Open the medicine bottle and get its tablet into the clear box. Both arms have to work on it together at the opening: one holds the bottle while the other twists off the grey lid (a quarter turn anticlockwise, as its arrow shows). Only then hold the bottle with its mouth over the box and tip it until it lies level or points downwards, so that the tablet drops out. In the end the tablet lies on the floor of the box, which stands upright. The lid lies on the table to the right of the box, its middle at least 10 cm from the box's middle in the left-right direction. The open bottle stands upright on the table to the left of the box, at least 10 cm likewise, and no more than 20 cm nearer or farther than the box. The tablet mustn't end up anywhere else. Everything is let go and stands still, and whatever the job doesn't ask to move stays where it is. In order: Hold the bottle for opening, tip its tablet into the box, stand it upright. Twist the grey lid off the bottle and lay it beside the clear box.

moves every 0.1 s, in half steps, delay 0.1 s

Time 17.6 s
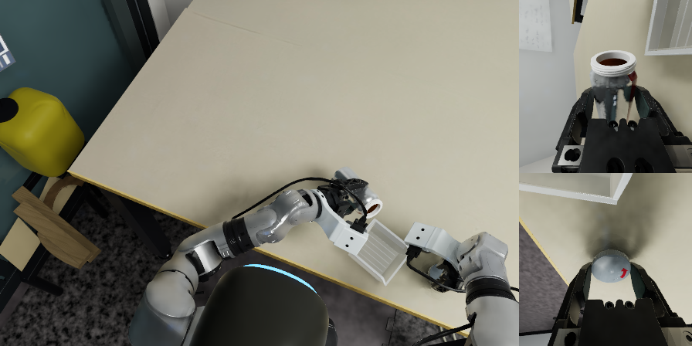C562 R595705298498600501559500581050e579640260 L555682334583541537476587457053e476673300

R507508485495500498490 L497498503
R507508485495500498490
R507506489
R507502491
R504502494
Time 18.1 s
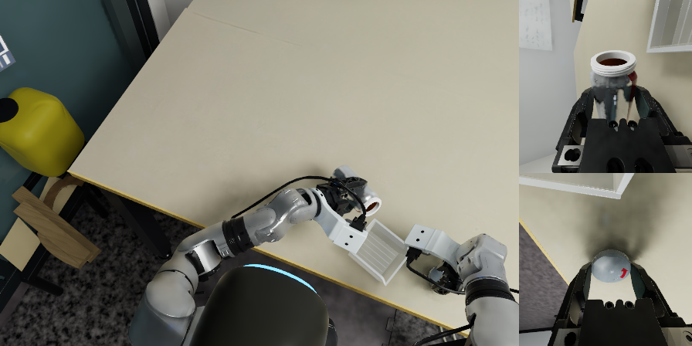C562 R596705297499600499559501581050e579640260 L555682335583541537477587456053e476673301

hold
hold
hold
hold
R500498500500500500523 L505502496506502504490
R500498500500500500523 L508504493513506506490
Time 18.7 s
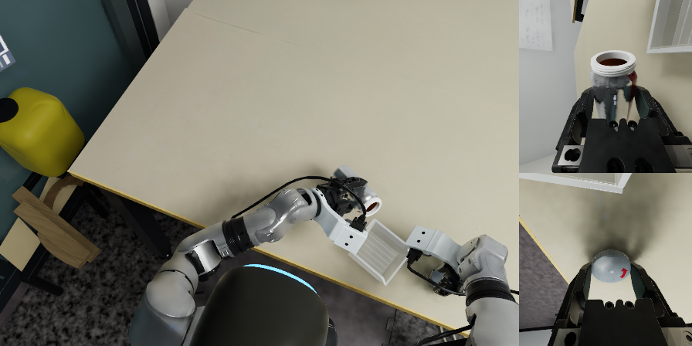C562 R596706296499600499559501581062e579640259 L555682334583541537476587457053e476673301

R500496500500500500518 L515508484526512512490
R500494500 L521510477535516514490
R499480503503500501500 L523512476539518518490
R500464504506502504500 L522512474541518519490
R498454505515510511500 L522508479541520519490
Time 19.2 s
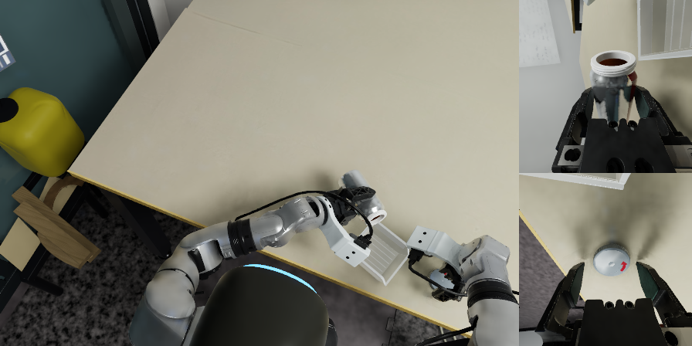C562 R597702295499600500561501580072e580638257 L559684329583541537462591484053e477671302

R495452508523516521500 L519504482541520517490
R492454512530518527505 L517500487539518518490
R490456514532518529505 L514500492539518518490
R495456510532520529500 L515498494541518519490
R498454511535522530500 L514500492541518519490
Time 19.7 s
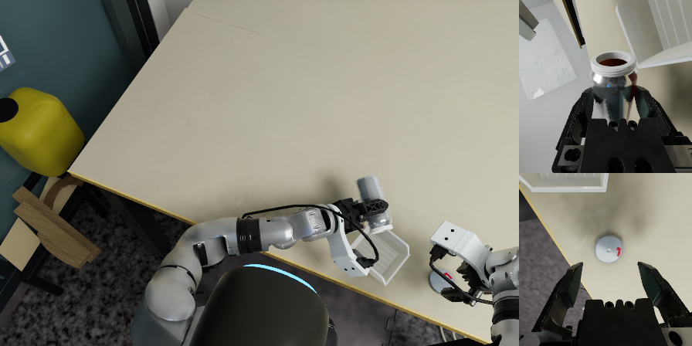C562 R598694295485597518571498570076e581635250 L563683326584541536452587513053e479667304

R500454511535522530500 L512498493541516517490
R504454511535522530500 L512498491539516518490
R506454511536520527505 L512496491539518519490
R510454509533520526505 L512494491539516518490
R505464509526514518500 L509498496528510511490
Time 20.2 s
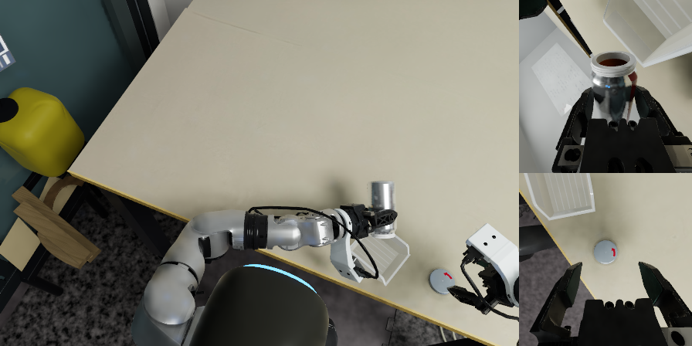C562 R599686295472586542582500557080e582634244 L566682323584541536446572544053e482663307

R507468508523512517500 L507498497525508510490
R508472505521512516500 L507494497525510510490
R510472505521512516500 L509492496526510512490
R507478506514508510500 L506496500517506506490
R504484505510506505500 L507496502520506507490
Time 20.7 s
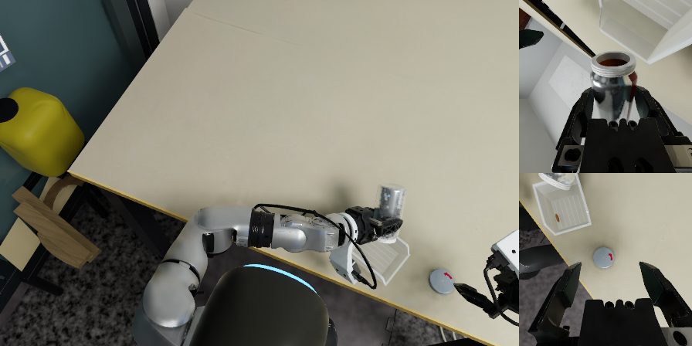C562 R601682295467577554586502550080e582634242 L568681321584542535445559559053e484660308

R503488503508504504500 L509494501525508510490
R501490504508502504500 L508492499526510512490
R500490506505502502500 L506496500523508511490
R501492504 L505496502522506507490
R499496503 L504496505515504505490
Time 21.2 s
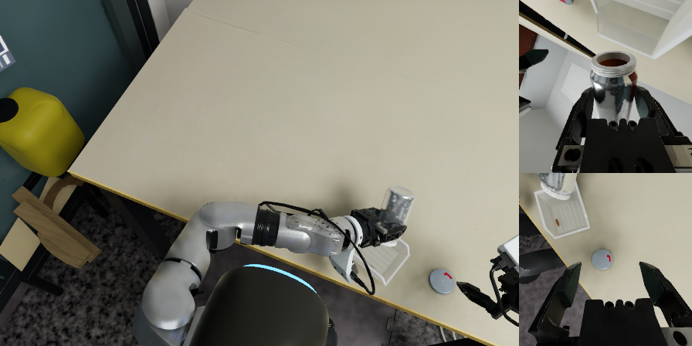C562 R601681295467576556587502549080e582634241 L569680319584542535447545572053e486657309

R499494503 L503496507509500501490
L501496508
L502496510
L502496510
L502496510
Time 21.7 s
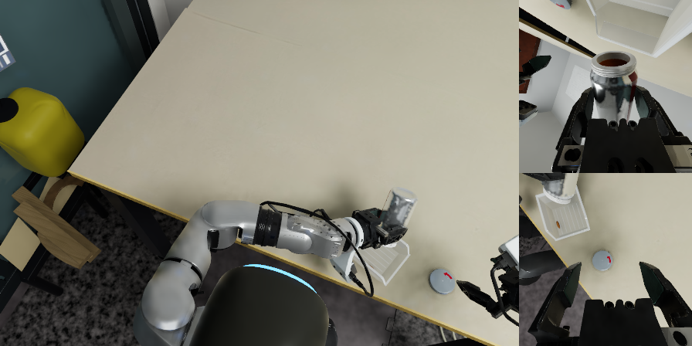C562 R601680296467575557587502549080e582634241 L569680319583542536447543574053e486657309

L501496508
L500496504
L501496502
hold
hold
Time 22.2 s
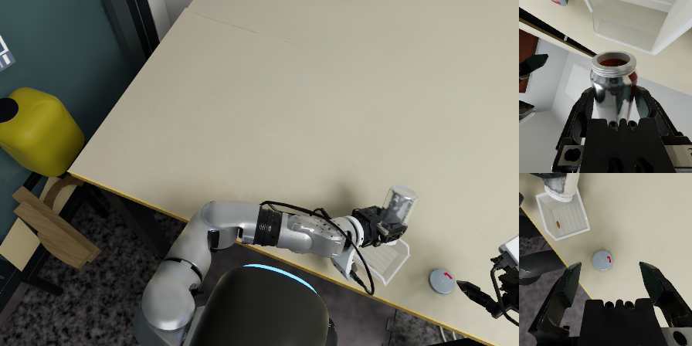C562 R601680296467575557587502549080e582634241 L569680320583541537447544572053e486659307

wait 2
L500500500470486488490
L500500500439470474490
L500498500411456461490
L501494502400450454490
L501492504394448450490
L500492504392448451490
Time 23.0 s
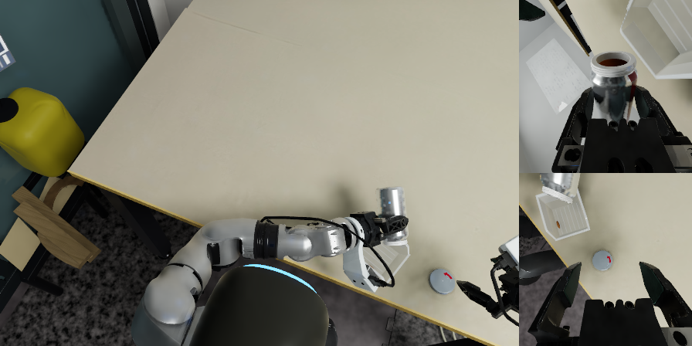C562 R601680296467575557587502549080e582634241 L570681320583541538451586514053e486667302

L489492506419464462490
L480492510448480470490
L473492508465492475490
L474492504466494472490
L475488501465496470490
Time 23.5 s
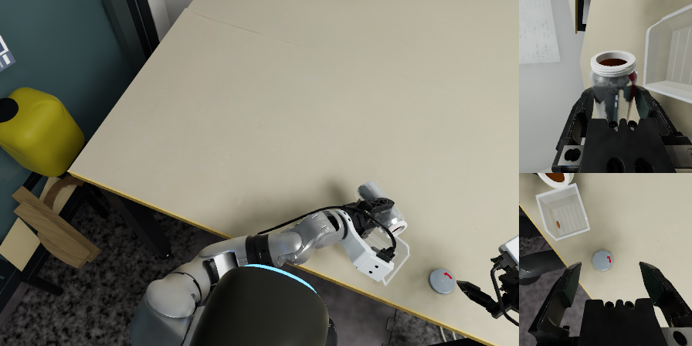C562 R601680296467575557587502549080e582634241 L564681325584539538475590464053e483675296

L477488500465496470490
L475488501466496472490
L476488498464496473490
L476488498466496472490
L476488498465496470490
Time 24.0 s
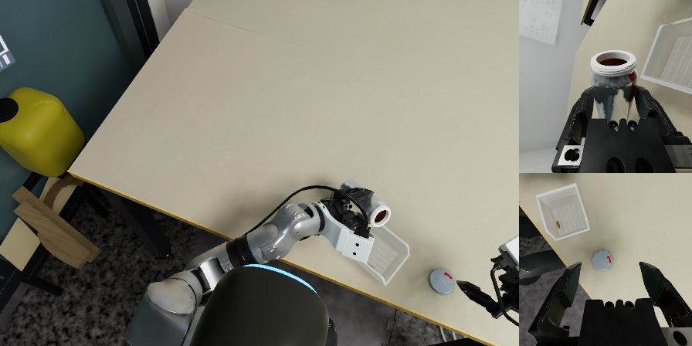C562 R601680296467575557587502549080e582634241 L556681329588531536498577437053e477679291

L475490501465496470490
L477488500465496470490
L476490498466496472490
L476490498465496470490
L478490498465496470490
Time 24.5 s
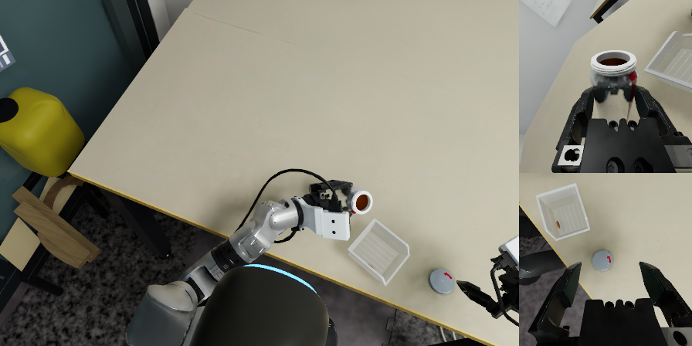C562 R601680296467575557587502549080e582634241 L548681332590524537517558420053e474682287

L480490497467498470490
L482494496467498470490
L481498494467498470490
L485506493465496470490
L489512493465496470490
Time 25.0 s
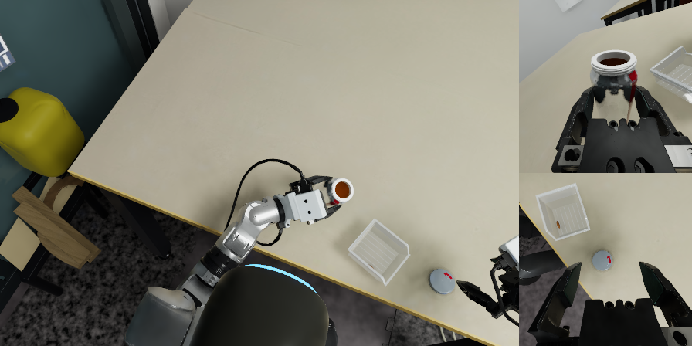C562 R601680296467575557587502549080e582634241 L541683336590515540535527410053e473685282

L496516491465496470490
L502518489470498473490
L508512486479500478490
L511508485488504485490
L513506482494504489490
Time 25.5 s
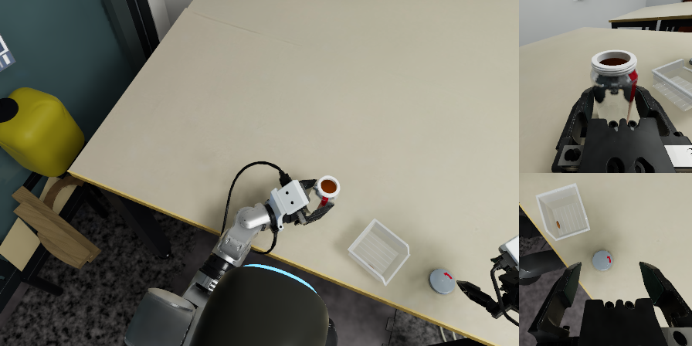C562 R601680296467575557587502549080e582634241 L539688337590511543542506410053e474686278

L514508480497506493490
L514506482497506493490
L514506482497506493490
Re501502502 L514502482497506493490e497500499
L516504481498506494490
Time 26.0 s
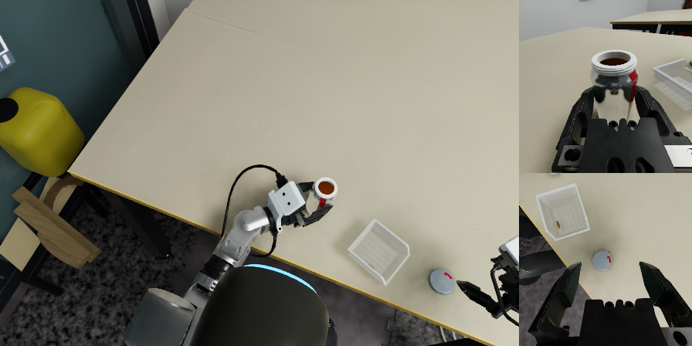C562 R601680296467575557588502548080e582634241 L538690337590508544544502410053e474686278

L516502479497506497490
L514502482497506499490
L514502480497508499490
L514502480497508499490
L513502482499506498490
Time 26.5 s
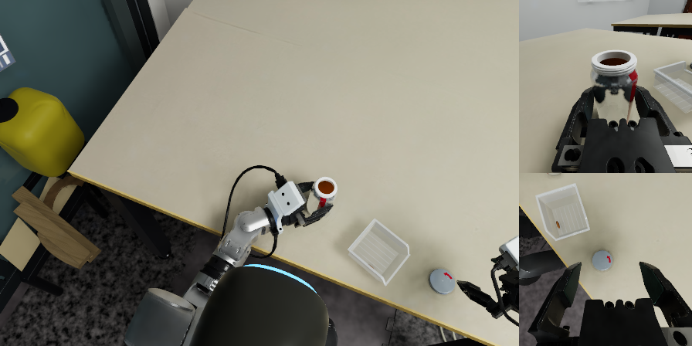C562 R601680295467575557587502548080e582634241 L539690337590507543543501410053e474686278

L508502488
L504502492
L500502496
hold
hold
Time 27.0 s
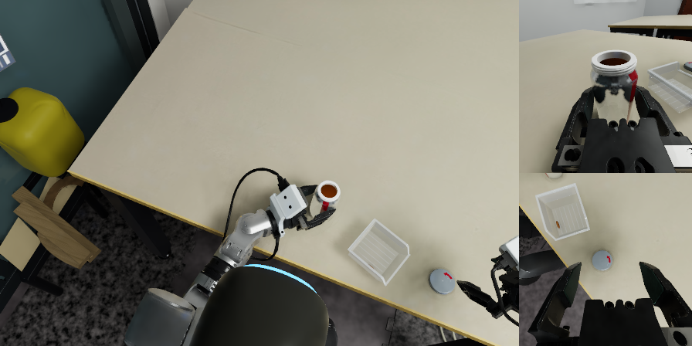C562 R601680296467575557587501548080e582634241 L540690335591507542542501409053e474686277

hold
L500502500499500503520
L500502500499500503520
L500500500500500500516
L500488504506500498500
L500488504
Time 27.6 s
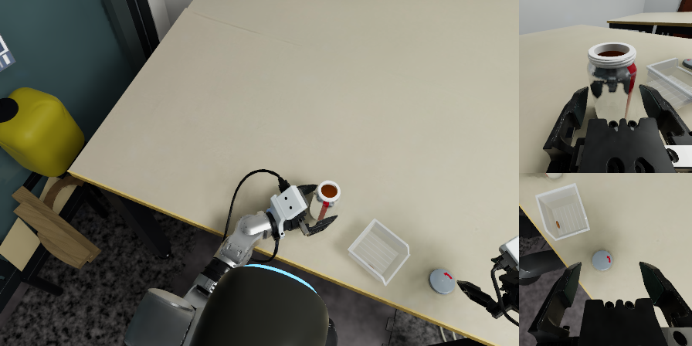C562 R601680295467575557587502548080e582634241 L540691334591509541541499409071e474686277

L500492504
L501494504
L485486495502500499511
L470478488500500500511
L446456475500500500506
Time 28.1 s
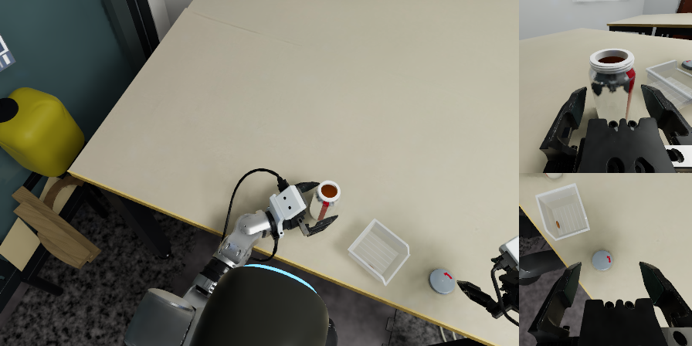C562 R601680295467575557587502548080e582634241 L538690334591509541541501409081e472686276

L431438470
L441438473
L456446478
L476470488
L488490496
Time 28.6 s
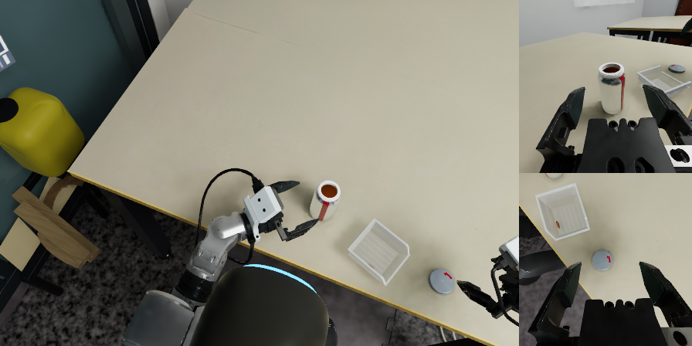C562 R601680295467575557587502548080e582634241 L527678329591508541541502409081e465687271

L496502500
L496504500
L497504499
L497504499
hold
hold
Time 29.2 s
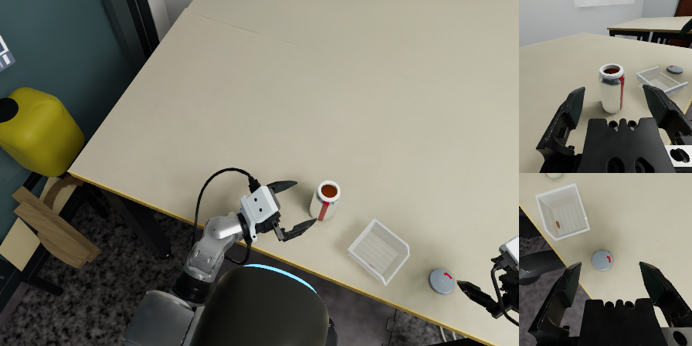C562 R601680295467575557587502548080e582634241 L526678328591508541541501409081e465687271

hold
hold
hold
hold
hold
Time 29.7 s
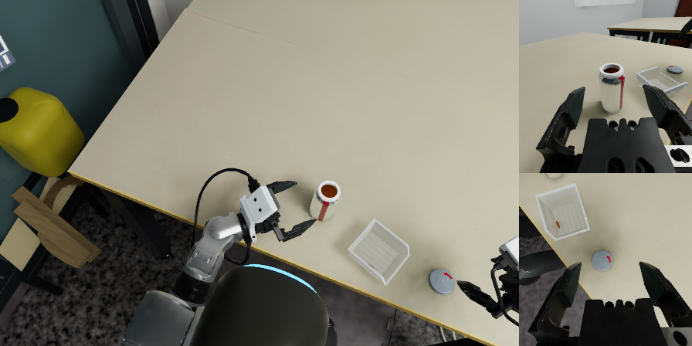C562 R601680295467575557587502548080e582634241 L526678328591508541541500409081e465687271

hold
hold
hold
hold
hold
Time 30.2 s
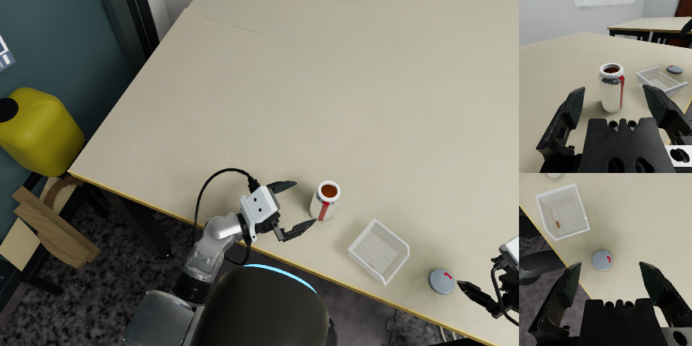C562 R601680296467575557587502548080e582634241 L526678328591508541541500409081e465687271

hold
hold
hold
hold
hold
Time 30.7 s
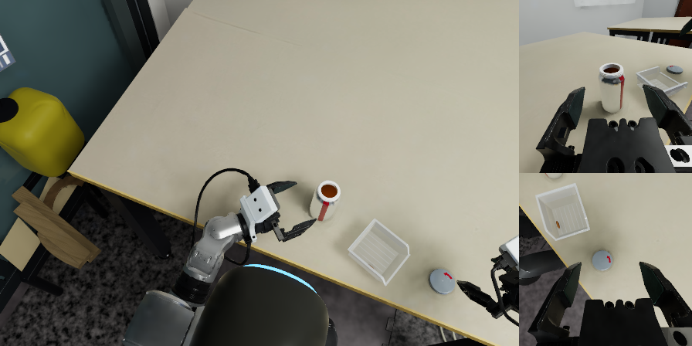C562 R601680296467575557587502548080e582634241 L526678328591508541541500409081e465687271

done
